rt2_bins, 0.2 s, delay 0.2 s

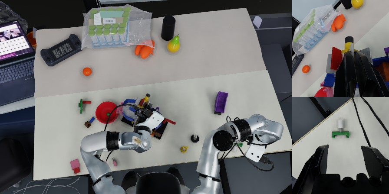R 202 -362 145, -5 4 -100, 49 87 1, 45. L 346 28 178, 93 -15 -35, -33 -74 -58, 3. Camera 64 33 1021, 36 0 -93, -1 -100 -1

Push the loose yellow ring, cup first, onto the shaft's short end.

0 128 128 128 128 128 128 114 128 129 127 129 129 128 255
